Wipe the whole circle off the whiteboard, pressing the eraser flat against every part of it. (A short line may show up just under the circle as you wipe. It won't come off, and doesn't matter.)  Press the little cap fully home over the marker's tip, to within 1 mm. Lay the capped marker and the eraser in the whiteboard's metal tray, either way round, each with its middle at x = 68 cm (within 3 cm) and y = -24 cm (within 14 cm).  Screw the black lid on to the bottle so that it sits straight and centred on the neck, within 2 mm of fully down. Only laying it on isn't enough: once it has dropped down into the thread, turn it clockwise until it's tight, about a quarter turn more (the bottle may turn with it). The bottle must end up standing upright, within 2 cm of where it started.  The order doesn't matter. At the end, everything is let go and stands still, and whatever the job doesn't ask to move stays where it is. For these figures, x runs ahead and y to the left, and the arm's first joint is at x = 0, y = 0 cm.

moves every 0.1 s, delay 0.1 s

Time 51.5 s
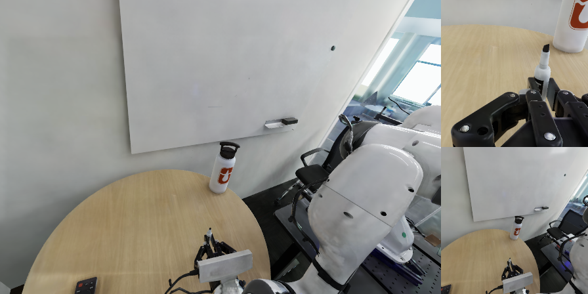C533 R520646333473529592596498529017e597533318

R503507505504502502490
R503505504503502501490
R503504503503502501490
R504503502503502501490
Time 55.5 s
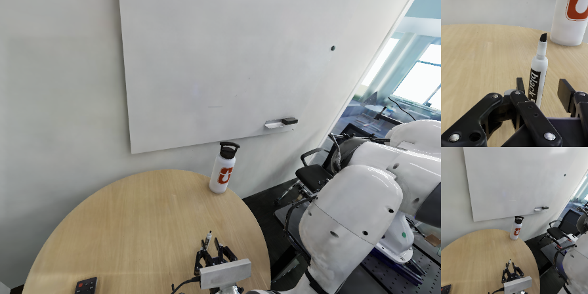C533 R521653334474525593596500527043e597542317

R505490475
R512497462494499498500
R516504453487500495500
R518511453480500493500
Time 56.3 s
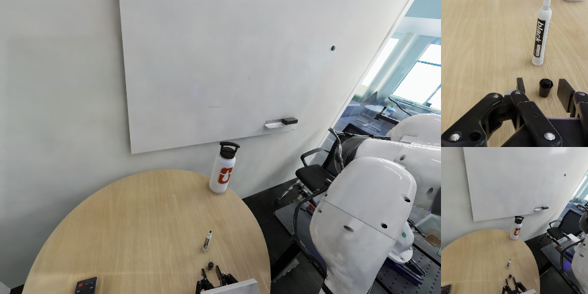C533 R524657313476550583596502527043e597538317

R513502499493499495500
R512500501497499496500
R512498501499499497500
R511498501499499497500
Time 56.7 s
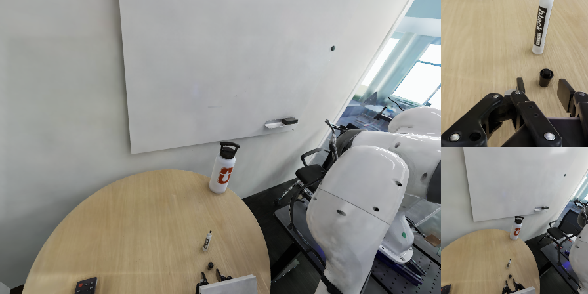C533 R525659312477556580597502526043e596535320

R510497501
R508497502
R505497503
R502498503
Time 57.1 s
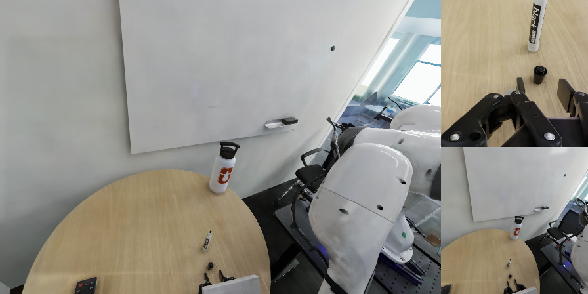C533 R527658311478558579596500526043e596533320

R500499503
R499501502
R498501500
R498501499
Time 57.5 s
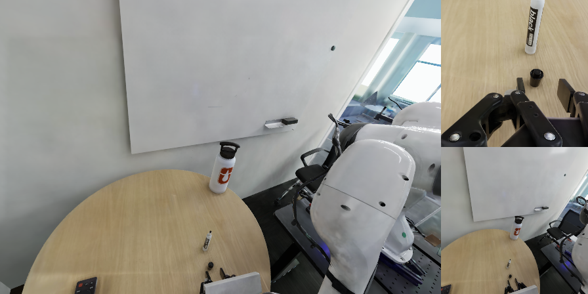C533 R528658312478558579596500527043e596531320

R499501498
R499501498
R499501498
R499501498
R499501498
R499501499
R499501499
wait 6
R499506507
R498511515
R495515521
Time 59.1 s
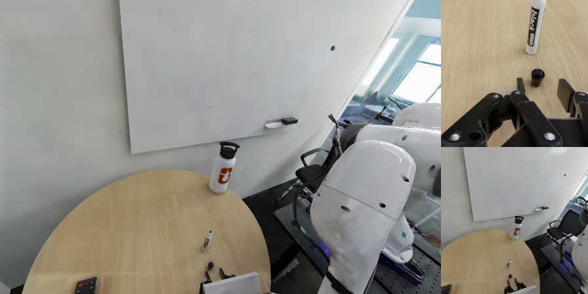C533 R527659313478557579596499527043e596532321

R494519525
R494517521
R493513516
R494508508
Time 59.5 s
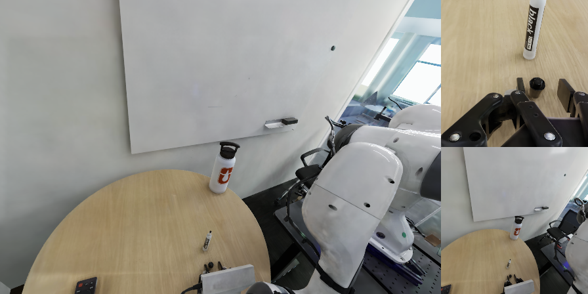C533 R527663319480557580597498526043e595534322

R494504502
R495502500
R496501499
R496501499500498501460
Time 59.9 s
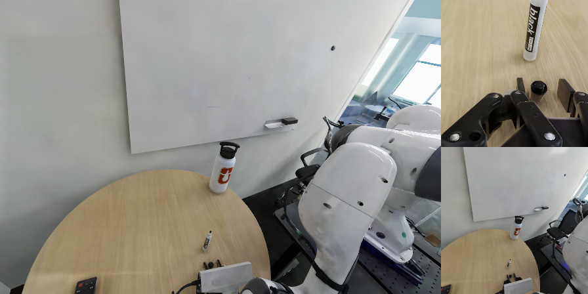C533 R526664321480557580597499525043e595534323

R496501499500498501460
R497502500499498501461
R499502499499499501471
R501502500499500500481
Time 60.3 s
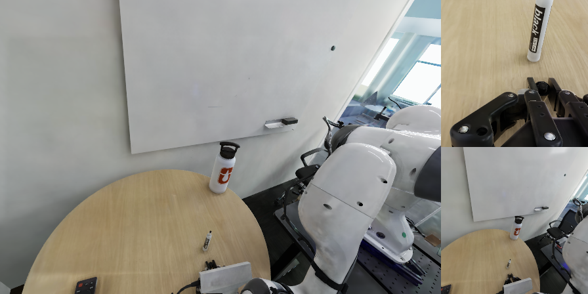C533 R525664321478557579596499527017e594535323

R502501500499501500483
R502501500499501500483
R502501500499501500483
R502501500
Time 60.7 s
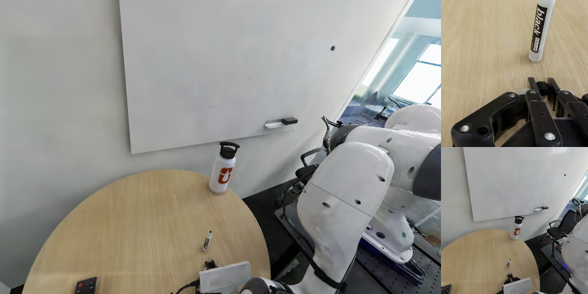C533 R525664321478557579596499527017e594535323

R502501500
R503501500
R503501500
R502501500
R502501500
R502501500
R502501500
R502501500
R502501500
R502501500
R502501500
R502501500
R502501500
R502501500
R502501500
R502501500
R502489501
R502477502
R501453504
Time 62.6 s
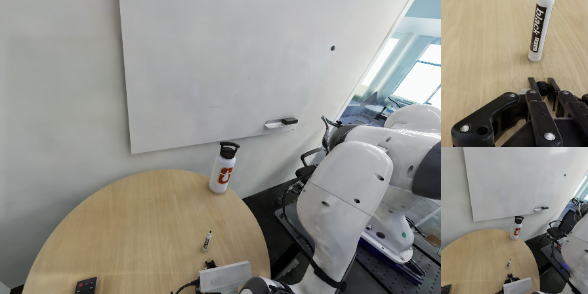C533 R525664320479558579596500527017e594532324

R498429507
R495407510
R496394513
R494407531503500499490
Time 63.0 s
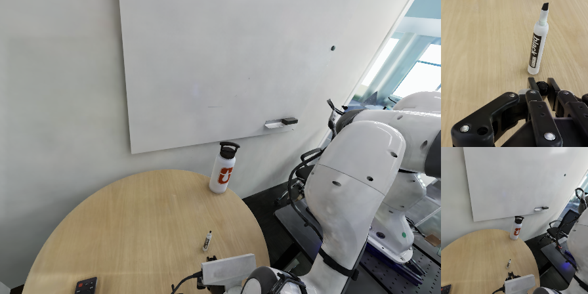C533 R524651320478559578596501526017e595523327

R492426549503499498490
R494458553503500498490
R495484548502500497490
R496494530502498498490
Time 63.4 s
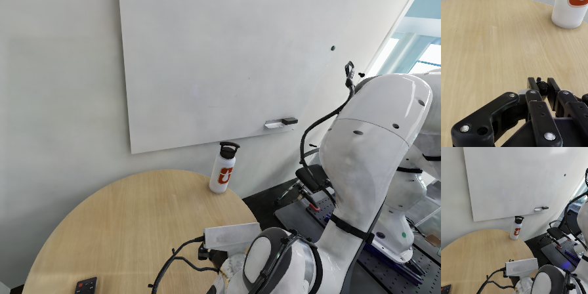C533 R521633330479559578597502525017e597508334

R494494515502497499490
R493490505502497499490
R491487502502497500490
R491486502502497500490
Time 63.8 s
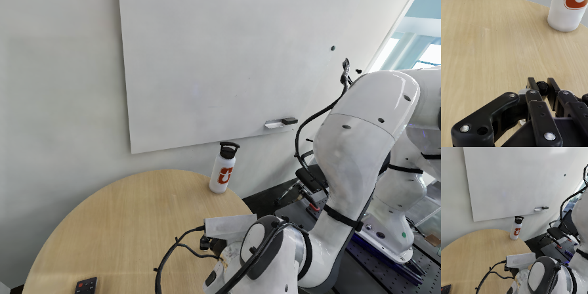C533 R523635335480559578597500525017e597507337

R491486502502497500490
R491487502502498500490
R493489502
R496494501
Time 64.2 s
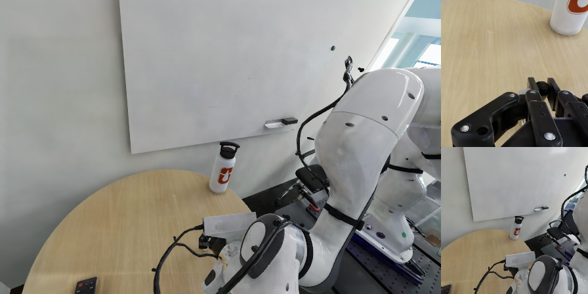C533 R520632336478558579596500527017e598506336

R499498501
hold
R502503500
R502503500
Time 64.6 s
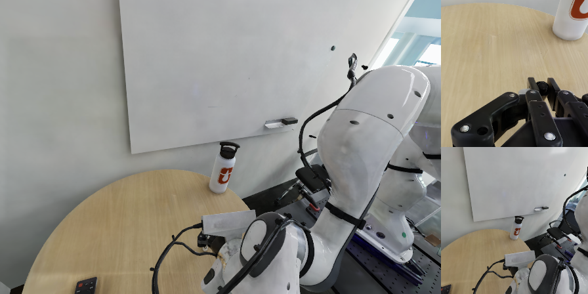C533 R520631336478557579596500527017e598506336

R502503500
R502503500
R502502500
R502502500
R502502500
R501502500
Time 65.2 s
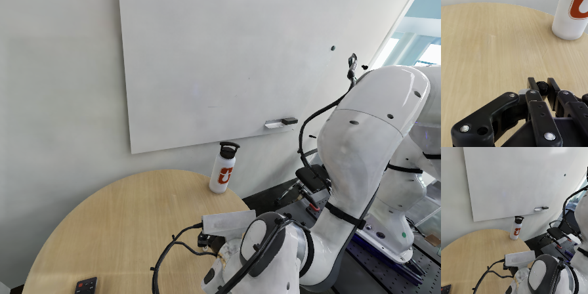C533 R520632336478558579596500527017e598506336

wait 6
R499506499
R499511499
R499516499
R498518500
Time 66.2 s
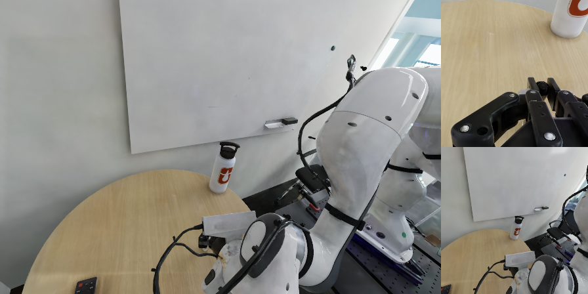C533 R521633336479558579596499527017e598507336

R496520500
R494520499
R495520498
R496518498501499502490
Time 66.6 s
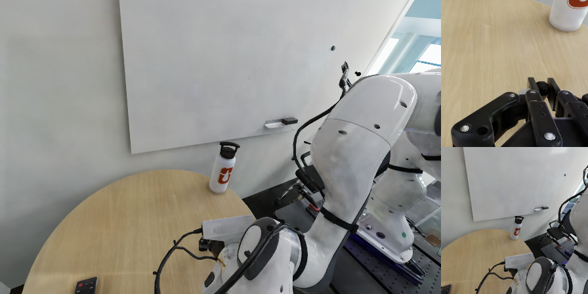C533 R522640336481559578596497526017e596510336

R495512498501499503490
R495509498501499503490
R495509498
R495509498
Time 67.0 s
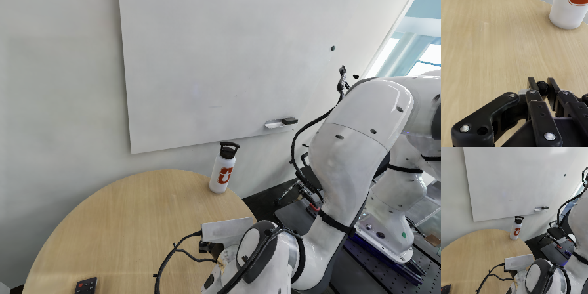C533 R522640336480559579596497527017e596511335

R495509498
R495509499
R496509499
R496509499
R496509499
R496509499
R496509499
R496509499
R496509499
R498502499500500501490
R500495500500500500490
R506480500498502500490
R512464501495505501490
R537451504486515504490
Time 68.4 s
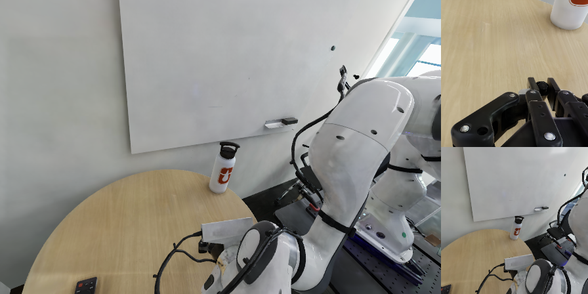C533 R522639336481559578597497526017e597507337

R561440507477523506490
R581434511471530508490
R593430516469533510490
R596430521469535511490
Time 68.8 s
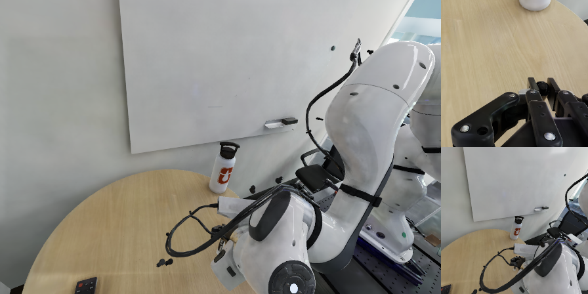C533 R537626334497579562600505497017e608491346

R596431525470536512490
R583432530472538514490
R570432535475539516490
R548431542478541518490
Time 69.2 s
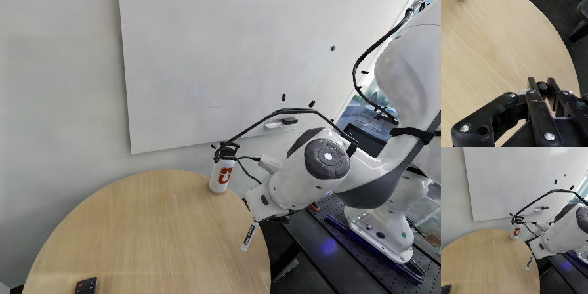C533 R558610338508596527589505455017e634469353

R531430546480543520490
R509429551482547522490
R493430554483549523490
R483434557483550523490
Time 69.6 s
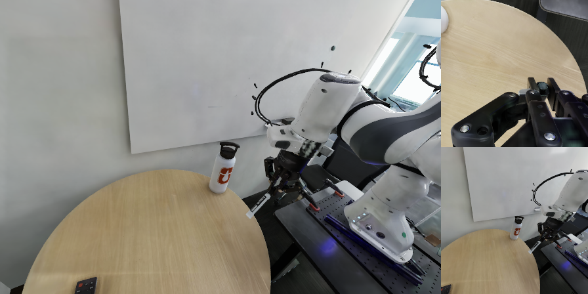C533 R560589350496600502554504416017e660460346

R479439558483550522490
R482447563485550521490
R485453566486550520490
R491461572488548520490
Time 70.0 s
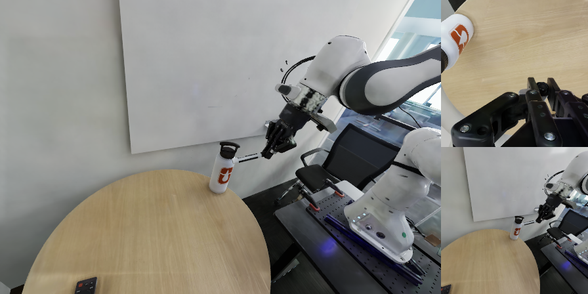C533 R552573367473596493511496401017e671459343

R496466576489546519490
R502471582491545519490
R505474585492544518490
R508478586493543518490
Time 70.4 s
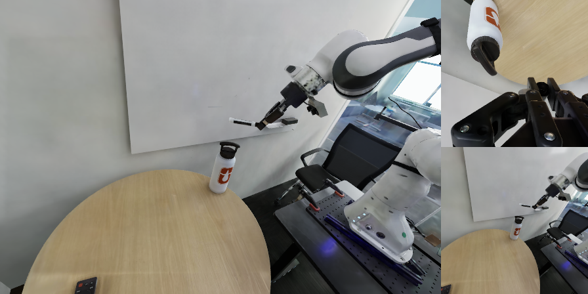C533 R548561397449586504460480410017e673459344

R509481585493542517490
R512489583493542516490
R513495582493542515490
R514502577494540514490
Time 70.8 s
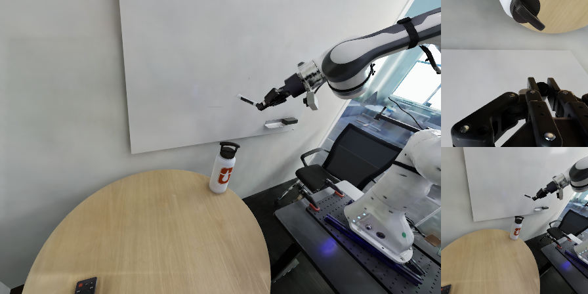C533 R551555421440577522433467433017e671459346

R514505573495538513490
R512508560496531511490
R508510547497525509490
R503509533498518506490
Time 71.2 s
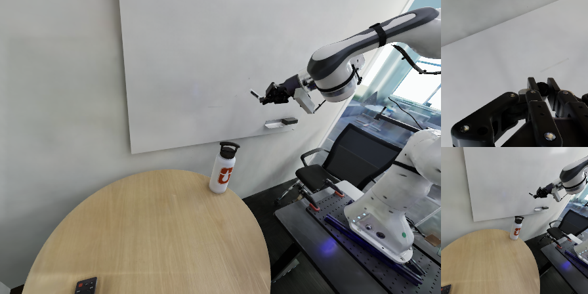C533 R559556445444570544417453469017e664459354

R500507525499513504490
R505509529500515505490
R511511535500518506490
R523521548500527508490e472507523
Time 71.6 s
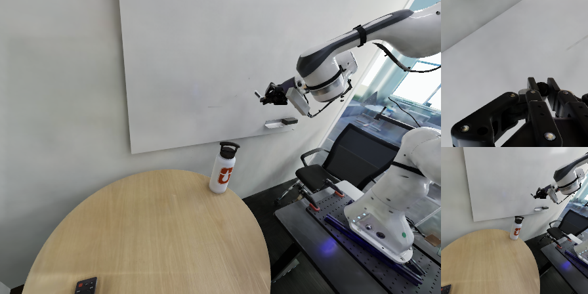C533 R562558453449569551415450483017e659460359

R534531555499534510490
R547545560499540510490e444518526
R553552562498542509490
R551553563499542508490
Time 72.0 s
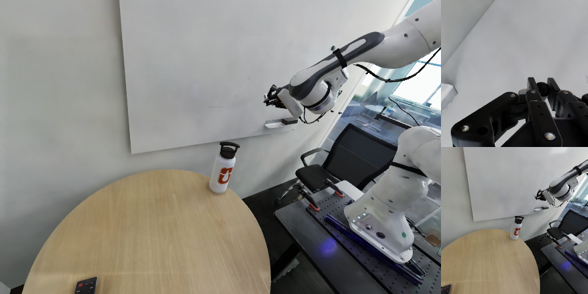C533 R577568472467565568421441517017e647463367

R548550565499542508490
R546548567500543509490
R545548569500543509490
R540548568501538508490e415571520
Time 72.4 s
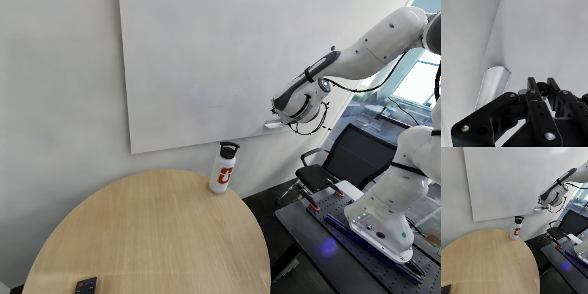C533 R594580487491566575438437547017e631472374

R533549566501533506490e431575534
R520547561501522504490
R510548556501514503490e464565543
R504547550500506502490e474557537
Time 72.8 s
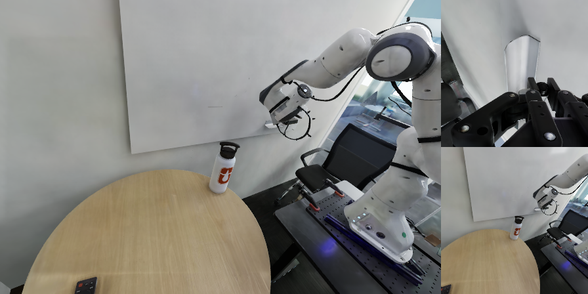C533 R609594505515565575464433565017e613490382

R502545543
R495536529
R490528519
R486522513
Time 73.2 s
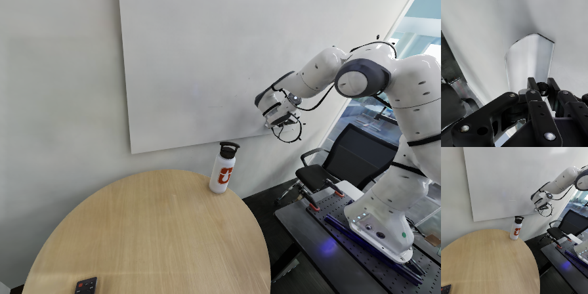C533 R612604515518564574465434566017e607502389

R485519511499499503490
R487514508498499504490
R490511506498499504490e499508506
R492508504498499503490e500504504
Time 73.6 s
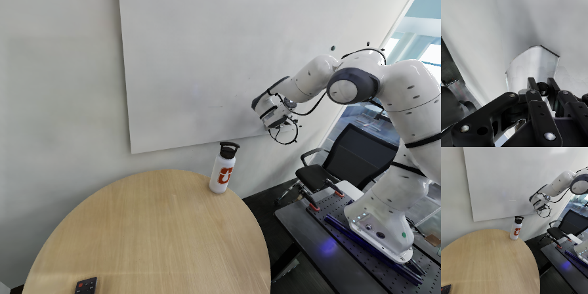C533 R610607517518564575465433565017e605506391

R492507502498498502490
R491506502498497502490
R492506501497497501490
R494504500498498501490e501500502
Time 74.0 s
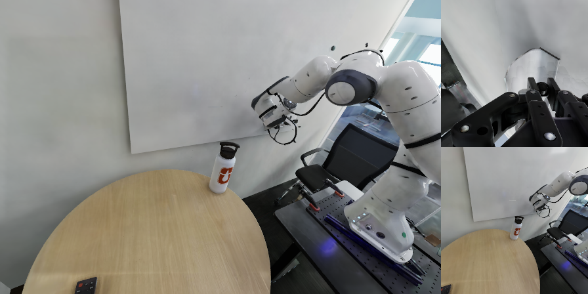C533 R609608517517565575466433566017e605507391

R495503500e502499502
R497502500
hold
hold
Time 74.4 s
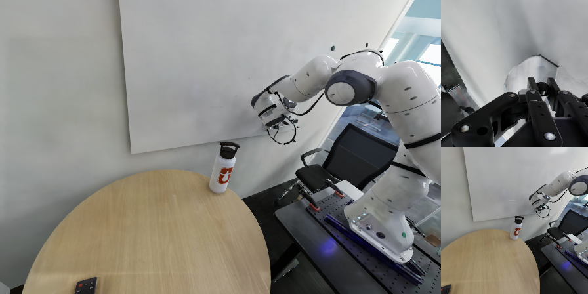C533 R608608517515565574466433566017e605508391

R502501500
hold
hold
hold
